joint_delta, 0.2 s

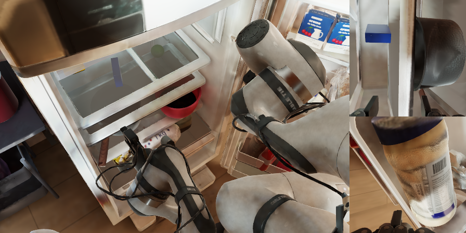R joints -14 -48 -8 -171 -48 118 -10, 223 -478 108, -12 -56 -82, 28 -81 51, 0. L joints 42 -89 -121 -145 23 175 -51, 430 -18 -105, 94 22 -24, -23 -7 -97, 56. Camera -104 8 808, 51 -18 -84, -34 -94 0

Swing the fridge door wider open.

R504494495506491506493499 L526491508519507518506499
